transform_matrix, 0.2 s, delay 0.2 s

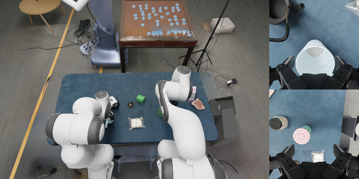R 346 -253 324, 0 0 -100, -100 -1 0, 85. L 349 207 93, 0 0 -100, -78 -63 0, 85. Camera -159 11 1263, 54 -1 -84, -2 -100 0
right matrix: 0.012 -1.000 -0.004 0.346 -1.000 -0.012 -0.005 -0.253 0.005 0.004 -1.000 0.324; gripper: 0.085
left matrix: 0.629 -0.778 -0.003 0.349 -0.778 -0.629 0.001 0.207 -0.003 0.002 -1.000 0.093; gripper: 0.085

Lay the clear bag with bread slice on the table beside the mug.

right matrix: 0.013 -1.000 -0.003 0.345 -1.000 -0.013 -0.003 -0.253 0.003 0.003 -1.000 0.324
left matrix: 0.626 -0.780 -0.002 0.349 -0.780 -0.626 0.001 0.207 -0.002 0.001 -1.000 0.116
